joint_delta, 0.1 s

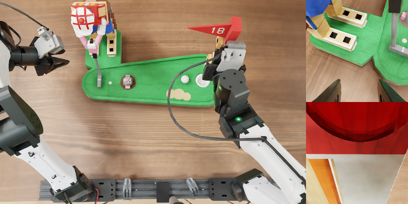R joints 23 70 36 20 26 8, 384 -168 239, 97 -6 -22, -7 -100 -3, 19. L joints 25 119 99 -69 45 93, 415 316 138, 31 -64 -70, -91 -40 -4, 40. Camera 32 22 907, 28 1 -96, -1 -100 -1

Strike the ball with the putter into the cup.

R469467540494504499483 L500500500500499500501
